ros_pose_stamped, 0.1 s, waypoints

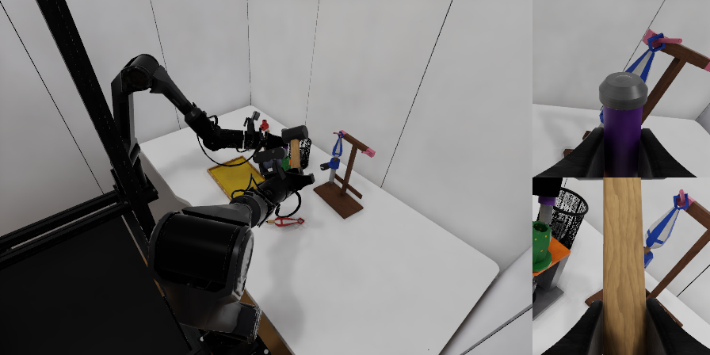R 313 -122 221, 86 40 -30, 50 -74 45, 22. L 408 31 196, 83 -56 -10, -46 -76 46, 17. Camera -83 -512 696, 46 59 -67, 79 -61 0
right_pose: {position: {x: 0.3132, y: -0.1217, z: 0.2211}, orientation: {x: 0.723, y: 0.360, z: 0.590, w: 0.017}}
right_gripper: {position: 0.0219}
left_pose: {position: {x: 0.4077, y: 0.0311, z: 0.1960}, orientation: {x: 0.741, y: -0.042, z: 0.576, w: 0.342}}
left_gripper: {position: 0.0167}

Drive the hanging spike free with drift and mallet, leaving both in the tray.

right_pose: {position: {x: 0.3136, y: -0.1219, z: 0.2216}, orientation: {x: 0.722, y: 0.360, z: 0.591, w: 0.018}}
right_gripper: {position: 0.0000}
left_pose: {position: {x: 0.4089, y: 0.0339, z: 0.1839}, orientation: {x: 0.752, y: -0.044, z: 0.567, w: 0.334}}
left_gripper: {position: 0.0000}
